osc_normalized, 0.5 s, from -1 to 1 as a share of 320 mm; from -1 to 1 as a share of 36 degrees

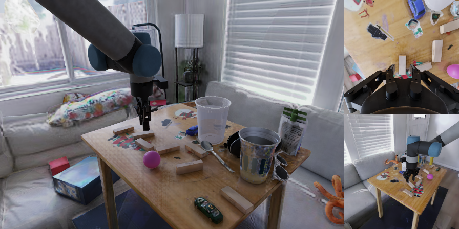R 559 127 52, -1 0 -100, -43 -90 1, 45. Camera 126 -455 388, 65 66 -39, 71 -71 -2

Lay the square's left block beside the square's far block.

[0.000, -0.001, -0.051, 0.000, 0.000, 0.000, -0.05]
